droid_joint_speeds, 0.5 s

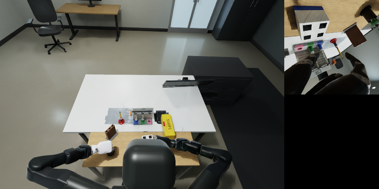R joints -55 -58 71 -22 -66 -7 -29, 346 -46 176, 50 63 -59, -47 77 42, 54, tips 4 88 179, 5 159 194, -8 97 125, -27 96 127, -46 98 126. L joints -70 88 -102 -28 72 -5 22, 311 271 118, 26 -1 -97, 1 -100 1, 54, tips 37 88 158, 40 163 168, 39 104 106, 57 107 99, 74 111 95. Camera -47 37 1144, 66 0 -75, 3 -100 3

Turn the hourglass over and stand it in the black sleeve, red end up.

[0.00, 0.00, 0.00, -0.01, 0.00, 0.01, 0.00, 0.37, 0.000, 0.000, 0.000, 0.000, 0.000, 0.000, 0.000, 0.000, 0.000, 0.000, 0.000, 0.000, 0.000, 0.000, 0.000, 0.00, 0.00, 0.00, 0.00, 0.00, 0.00, 0.00, 0.37, 0.000, 0.000, 0.000, 0.000, 0.000, 0.000, 0.000, 0.000, 0.000, 0.000, 0.000, 0.000, 0.000, 0.000, 0.000]
